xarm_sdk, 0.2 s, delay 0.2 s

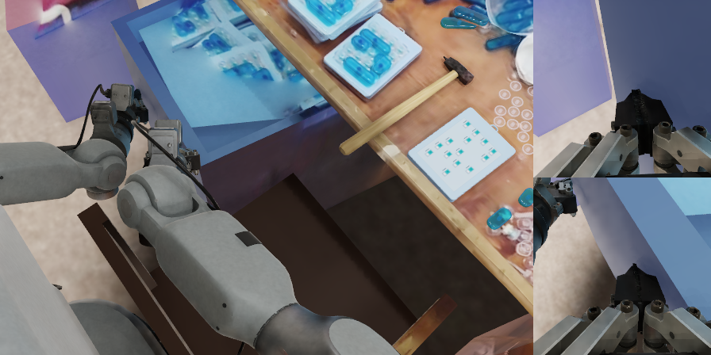R 329 274 -179, 35 50 -79, 82 -57 0, 0. L 357 522 -324, 54 64 -55, 76 -65 0, 0. Camera 171 -198 777, 24 32 -92, 80 -60 0
right.set_servo_cartesian([328.8, 274.3, -179.0, 179.7, -37.5, 55.1])
right.set_gripper_position(0)
left.set_servo_cartesian([356.7, 521.7, -323.6, -179.8, -56.5, 49.5])
left.set_gripper_position(0)

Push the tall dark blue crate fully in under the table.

right.set_servo_cartesian([368.5, 262.7, -171.7, 176.5, -38.9, 54.5])
left.set_servo_cartesian([390.8, 506.9, -305.8, -184.0, -57.9, 50.8])
